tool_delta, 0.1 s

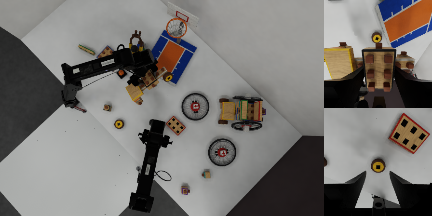R -33 1169 -37, -1 100 0, 96 1 -28, 64. L -63 1058 259, 34 93 -16, 80 -19 57, 63. Camera 1233, 0 99 11, 100 0 0

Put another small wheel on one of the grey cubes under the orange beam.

R500501502500500500501 L500500500500500500459
